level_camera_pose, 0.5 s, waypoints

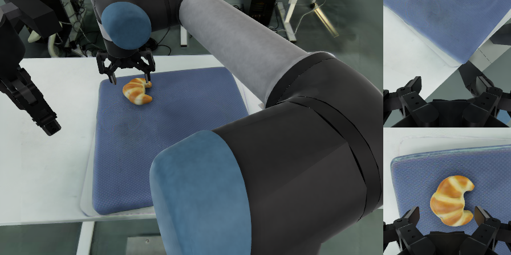R -167 500 514, 0 100 0, 100 0 9, 85. L -241 312 245, 1 100 -1, 73 -1 -68, 85. Camera 613, 1 82 58, 100 -1 0
R458625379500600500600500509085 L440578311501600499573499432085

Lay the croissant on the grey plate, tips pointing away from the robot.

R458635379500600500600500509082
